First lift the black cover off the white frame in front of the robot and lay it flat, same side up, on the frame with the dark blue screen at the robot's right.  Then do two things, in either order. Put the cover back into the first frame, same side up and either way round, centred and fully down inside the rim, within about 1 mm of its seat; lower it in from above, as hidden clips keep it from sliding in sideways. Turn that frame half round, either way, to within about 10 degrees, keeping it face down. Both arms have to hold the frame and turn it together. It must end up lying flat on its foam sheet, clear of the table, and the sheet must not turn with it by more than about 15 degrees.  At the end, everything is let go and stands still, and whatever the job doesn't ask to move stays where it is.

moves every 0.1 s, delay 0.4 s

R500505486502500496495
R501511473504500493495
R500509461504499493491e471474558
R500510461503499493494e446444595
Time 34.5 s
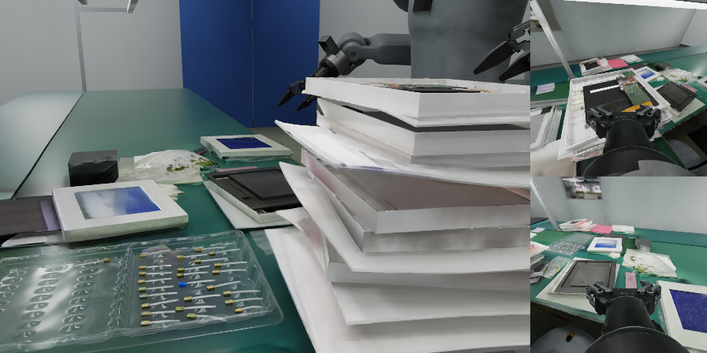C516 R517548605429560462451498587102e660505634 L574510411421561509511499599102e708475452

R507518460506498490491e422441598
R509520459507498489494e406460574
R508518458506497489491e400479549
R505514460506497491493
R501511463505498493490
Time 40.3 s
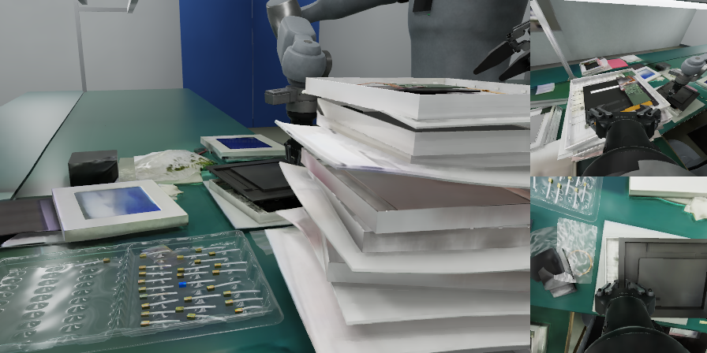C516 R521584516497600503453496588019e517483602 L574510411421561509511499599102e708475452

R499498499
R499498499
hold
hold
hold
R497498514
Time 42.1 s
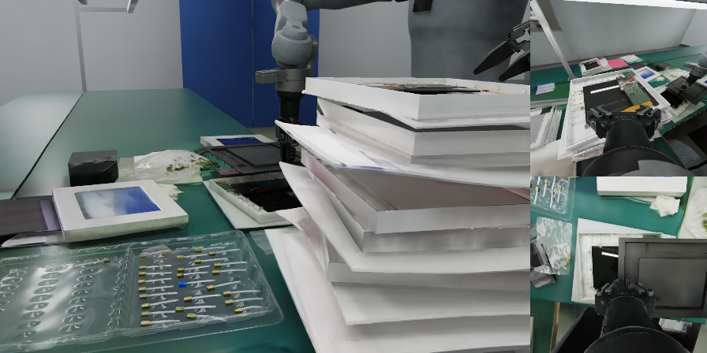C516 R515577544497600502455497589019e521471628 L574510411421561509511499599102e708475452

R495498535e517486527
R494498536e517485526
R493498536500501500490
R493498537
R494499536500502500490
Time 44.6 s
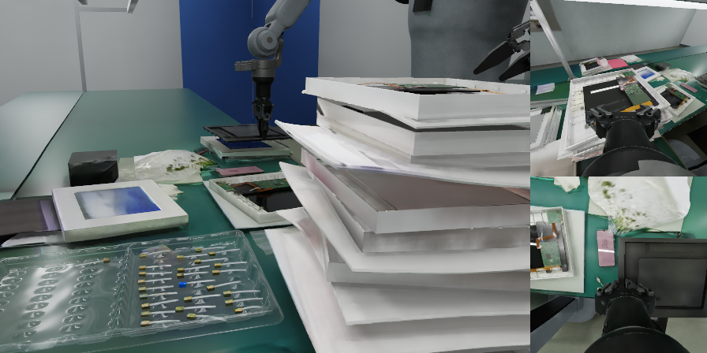C516 R500575630499600500462499592019e551432662 L574510411421561509511499599102e708475452

R497509525
R498512515e488501491
R499514510e485502489
R501514511
R501512509
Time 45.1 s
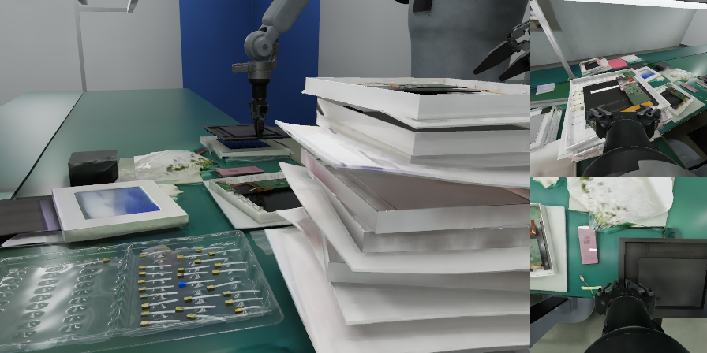C516 R497578646499600500463500593019e550430661 L574510411421561509511499599102e708475452

R500509506
R499506504
R500505502e493501494
R500506501e493501494
R501506503
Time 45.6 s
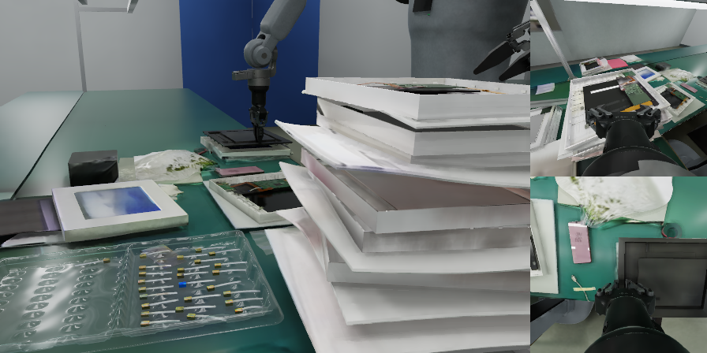C516 R497584650499600500464499593019e546432658 L574510411421561509511499599102e708475452

R501506503
R499505501
R499504500
R500503501500501500519
R500501501500501500519
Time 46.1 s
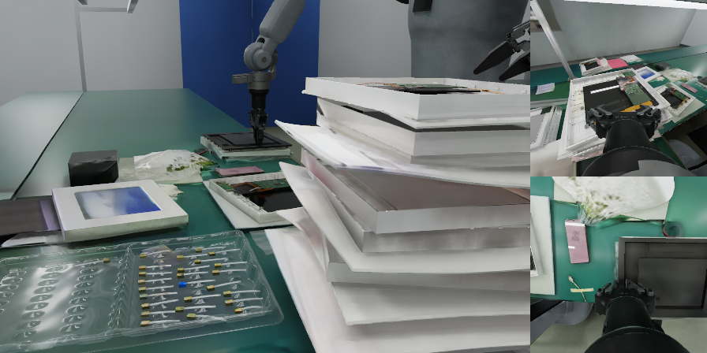C516 R497587651499600500463499593019e544434656 L574510411421561509511499599102e708475452

R500501501500500500516
R501501501500500500505
hold
hold
hold
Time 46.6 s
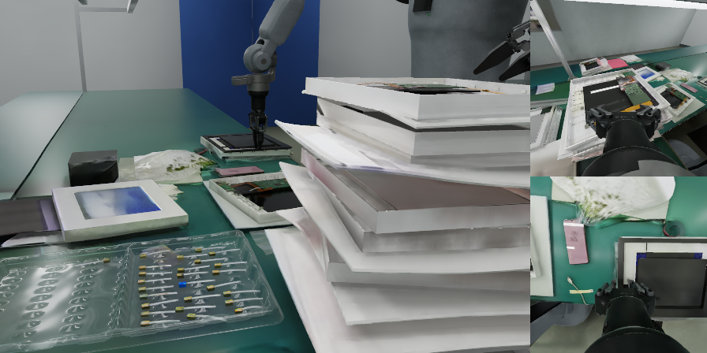C516 R496588651499600500464499593034e543434656 L574510411421561509511499599102e708475452

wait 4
R500487500
R500475500
R501472489500495500500
R506476479500490500500
R511484470499486500500
R513490466499484500500
R515495465500483500500
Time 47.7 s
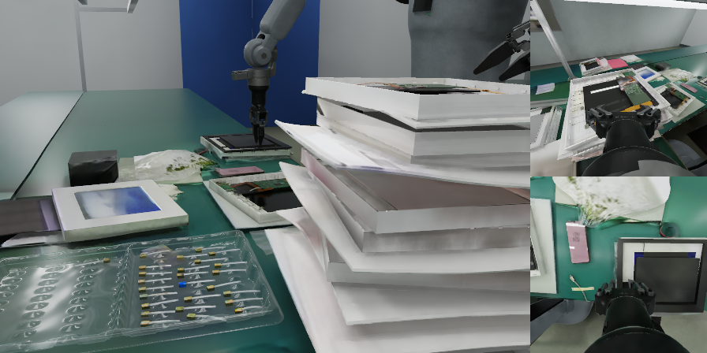C516 R497582651499600501463499593037e545431657 L574510411421561509511499599102e708475452

R514496465500482500500
R514498464500482500500
R513499463500483500500
R514500464500483499500
R514501464499482499500
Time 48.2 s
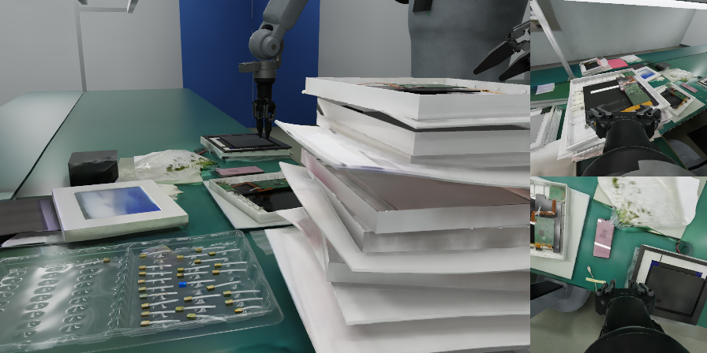C516 R502576637498600501440498580037e546423654 L574510411421561509511499599102e708475452

R514501465499482500500
R515501465500483500500
R515502465500483500500
R514502464500482500500
R515502465500482499496
